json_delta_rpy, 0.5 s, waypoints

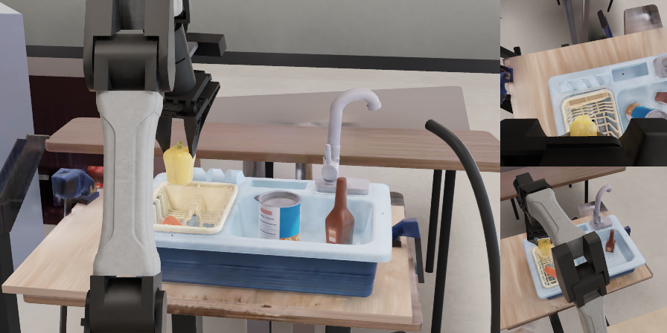R 415 44 166, 37 -9 -93, -20 -98 1, 40. Camera -678 -242 540, 93 15 -34, 16 -99 0

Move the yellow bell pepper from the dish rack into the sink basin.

{"arm": {"position": {"x": -68.4, "y": -179.5, "z": 23.4}, "rotation": {"roll": 0.8, "pitch": 0.1, "yaw": 26.8}, "grip": 0.48}}
